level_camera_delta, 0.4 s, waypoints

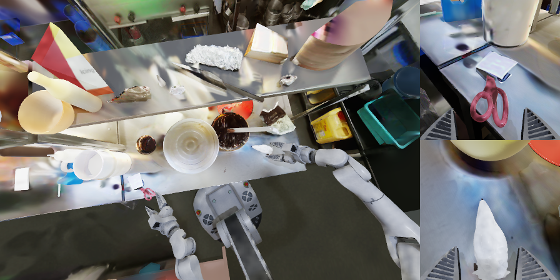R 356 862 55, -43 89 17, 38 1 93, 76. L -348 874 -239, -69 59 43, 53 0 85, 86. Camera 920, -1 99 14, 100 1 0

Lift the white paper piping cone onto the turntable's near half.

R482525511501500501502 L473519518500501500501
